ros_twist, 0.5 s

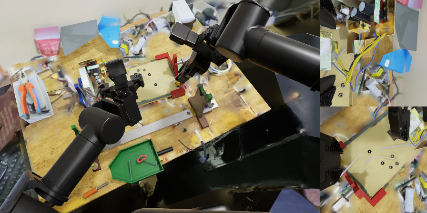R 575 -141 99, 20 35 -92, 84 -54 -3, 0. L 626 81 72, 79 10 -61, 14 -99 2, 82. Camera 157 24 823, 40 -9 -91, -21 -98 0

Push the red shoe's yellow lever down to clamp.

right_twist: {linear: {x: -0.055, y: -0.005, z: -0.048}, angular: {x: -0.08, y: 0.25, z: 0.34}}
right_gripper: {position: 0.000}
left_twist: {linear: {x: -0.002, y: -0.001, z: 0.002}, angular: {x: 0.00, y: -0.01, z: -0.01}}
left_gripper: {position: 0.082}
